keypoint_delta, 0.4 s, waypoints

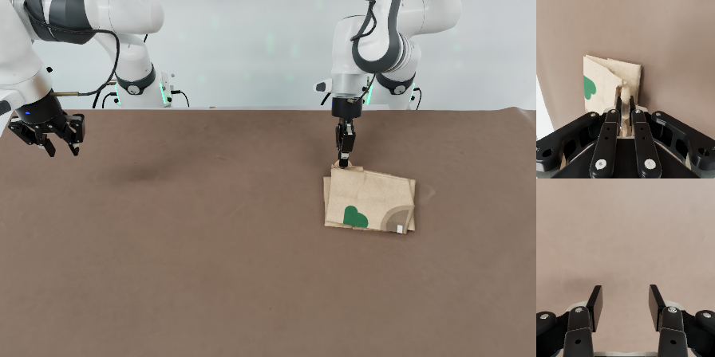R -419 674 572, 1 100 0, -100 1 -6, 46. L 209 820 671, -1 77 -63, 1 63 77, 12. Camera 877, 2 80 60, 100 -2 0

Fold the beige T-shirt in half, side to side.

R500500500496500500505500500 L497493484501520523500475471
